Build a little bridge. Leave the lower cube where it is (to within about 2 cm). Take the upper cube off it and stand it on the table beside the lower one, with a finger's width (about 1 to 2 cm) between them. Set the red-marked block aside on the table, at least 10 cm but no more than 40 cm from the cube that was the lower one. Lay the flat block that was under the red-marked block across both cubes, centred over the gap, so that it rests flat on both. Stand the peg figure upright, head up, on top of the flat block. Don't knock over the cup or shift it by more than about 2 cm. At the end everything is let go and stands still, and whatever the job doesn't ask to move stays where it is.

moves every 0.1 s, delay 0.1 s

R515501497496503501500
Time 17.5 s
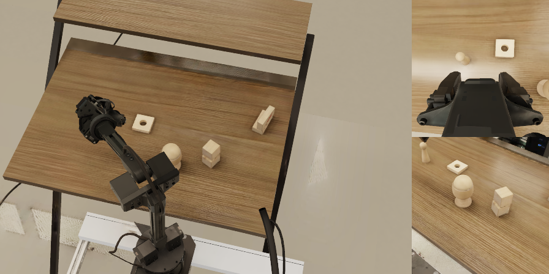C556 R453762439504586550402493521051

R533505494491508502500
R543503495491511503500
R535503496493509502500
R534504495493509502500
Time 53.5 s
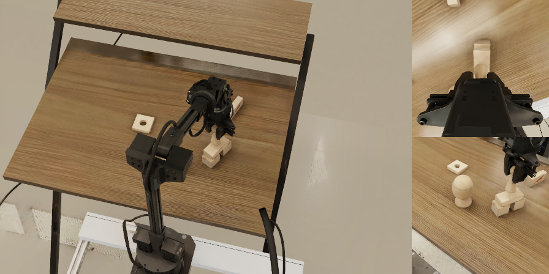C556 R514770433501600500425500566019

R500510498
R500508498
R500505499
R500503498
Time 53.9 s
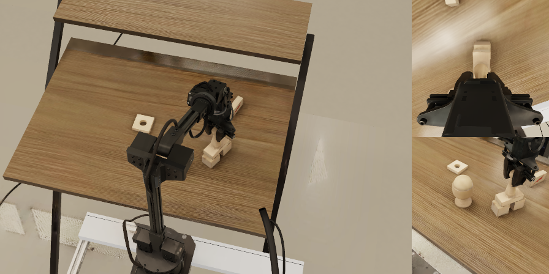C556 R514772433500600500425501566019

R500503499
R500502499
R500502499
R500502499
hold
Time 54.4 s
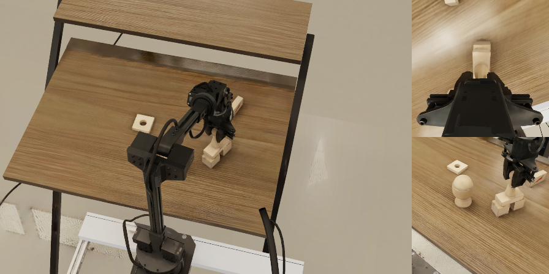C556 R514772433500600499425501566019

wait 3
R500500500500500500517
R500500500500500500517
R500500499500500500515
hold
hold
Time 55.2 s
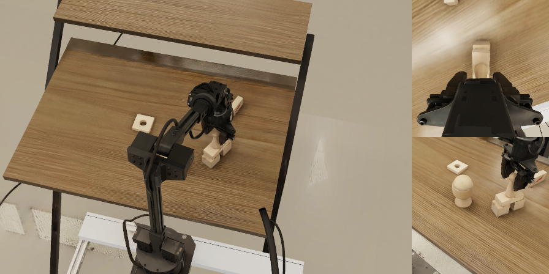C556 R514772433500600499425501566035

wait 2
R500480500
R500461501
R501464505502500499515
R502476508503500499515
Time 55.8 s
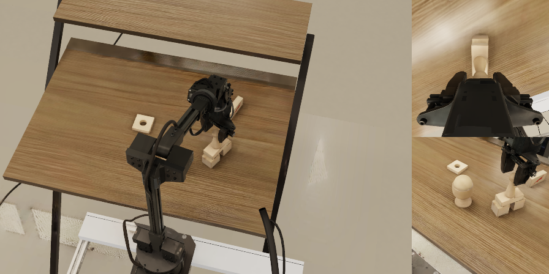C556 R514765433499600498425501566041

R502488510501500499509
R502491513
R501495512
R500497509
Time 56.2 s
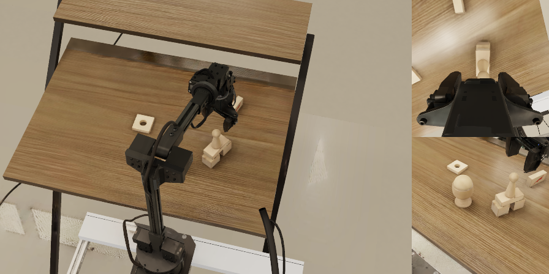C556 R516761436500600500425500566049

R500496509
R500496508
R500497509501500500500
R499498508
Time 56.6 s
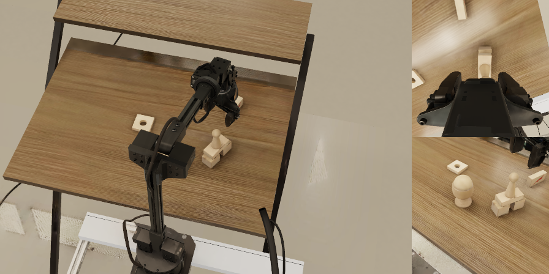C556 R517760439500600500425500566049

R499498506
R498498503
R498498502
R497498502
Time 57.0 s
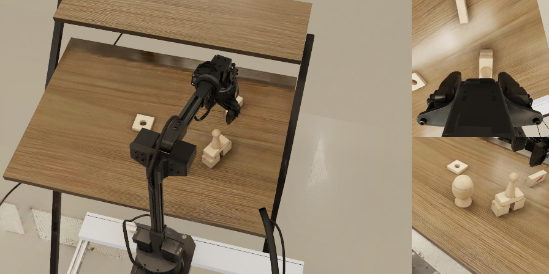C556 R517760440501600500425500566049

R498497502
R498498501
R498499501
hold
hold
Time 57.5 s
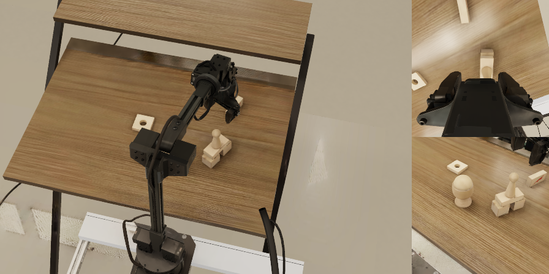C556 R516760440501600500425500566049

hold
hold
hold
hold
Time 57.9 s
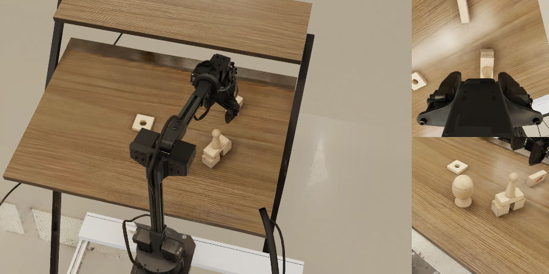C556 R516760440501600500425500566049

hold
hold
hold
hold
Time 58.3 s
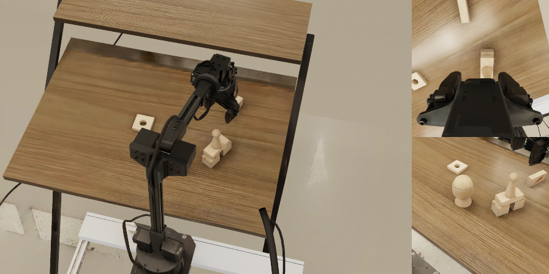C556 R516760440500600500425500566049

hold
hold
hold
hold
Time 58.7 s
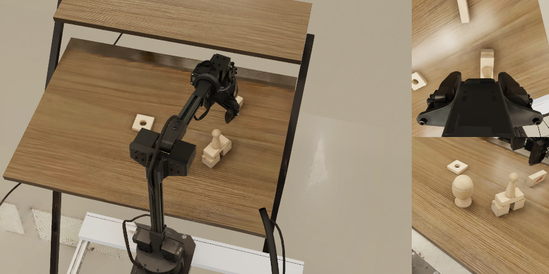C556 R516760440500600500425500566049

done
